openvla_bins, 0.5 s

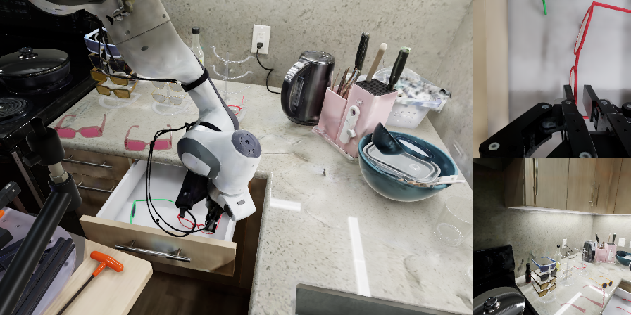R -81 191 865, -30 64 70, 17 -69 70, 16. Camera 613, 5 -78 -63

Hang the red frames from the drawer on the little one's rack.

127 125 127 130 128 129 0
